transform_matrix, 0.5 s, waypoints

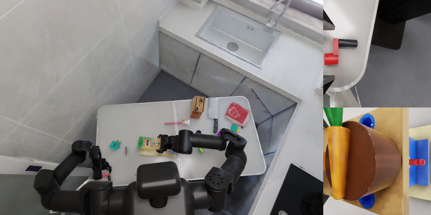R 287 -10 131, 9 52 -85, -99 16 -1, 76. L 132 366 68, -50 -1 -87, -18 98 9, 69. Camera 76 -20 1373, 35 -2 -93, -8 -100 0
right matrix: -0.134 -0.987 0.093 0.287 -0.841 0.163 0.516 -0.010 -0.524 -0.009 -0.852 0.131; gripper: 0.076
left matrix: -0.849 -0.176 -0.498 0.132 -0.196 0.981 -0.013 0.366 0.491 0.087 -0.867 0.068; gripper: 0.069

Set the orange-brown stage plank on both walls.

right matrix: -0.136 -0.986 0.094 0.285 -0.842 0.165 0.514 -0.010 -0.522 -0.009 -0.853 0.119; gripper: 0.064
left matrix: -0.849 -0.176 -0.498 0.132 -0.196 0.980 -0.012 0.367 0.491 0.087 -0.867 0.068
